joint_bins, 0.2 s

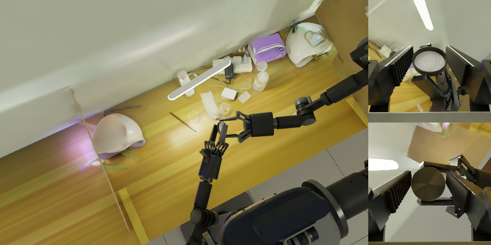R joints -6 60 -50 -104 87 -52 143, 385 -70 254, 33 94 3, -87 32 -39, 54. L joints 101 99 -37 -104 63 10 -106, 388 -62 266, 75 -65 12, -42 -33 85, 50. Camera 133 202 1429, 27 -12 -95, -43 -90 -1

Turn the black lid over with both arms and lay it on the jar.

128 128 128 128 129 128 128 146 127 127 129 128 129 130 127 150
